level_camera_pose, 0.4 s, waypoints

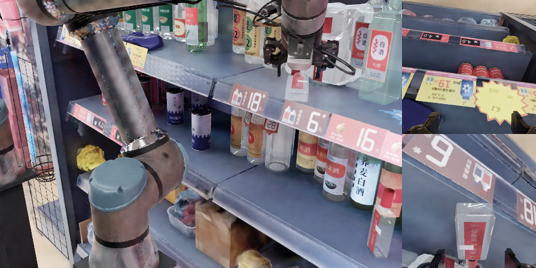R 207 252 901, 15 75 65, -97 0 23, 74. L -416 217 1475, 35 87 36, -75 3 67, 88. Camera 947, 0 40 92, 100 0 0
R552563475515575565403500523074 L396554619535587536425503567088

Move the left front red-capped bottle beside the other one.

R554571485515574565403500523074
